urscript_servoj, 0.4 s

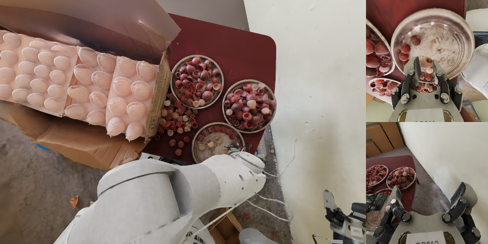R joints -80 -58 121 -130 -35 -8 79, 456 -350 297, 92 25 -29, 25 -97 -2, 126. L joints 149 98 -137 -90 -31 -10 -39, 363 -67 75, 6 -13 -99, -99 -15 -4, 29. Camera 389 200 704, -3 -2 -100, 53 -85 0
servoj([-1.3906, -1.0052, 2.1066, -2.2685, -0.6054, -0.1337, 1.3865]) # right
rq_move(0) # right
servoj([2.6052, 1.7081, -2.3977, -1.5679, -0.5462, -0.1707, -0.6811]) # left
rq_move(196) # left

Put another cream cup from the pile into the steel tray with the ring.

servoj([2.6792, 1.7341, -2.4522, -1.4999, -0.6051, -0.0698, -0.7288]) # left
rq_move(208) # left
